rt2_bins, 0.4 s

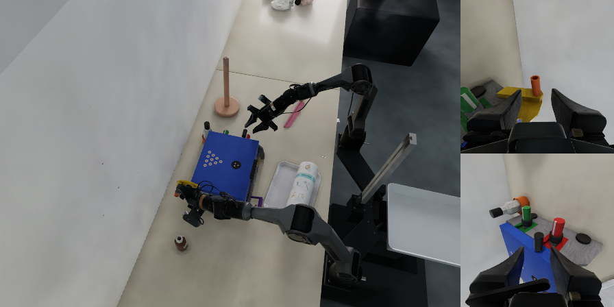R 433 -183 155, 62 31 -72, -76 0 -65, 38. L 610 190 164, 76 -31 -57, 59 0 80, 45. Camera 316 639 1234, 13 -52 -84, -97 -25 0

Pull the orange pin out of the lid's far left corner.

0 136 132 116 128 128 128 174 139 123 119 128 128 128 142
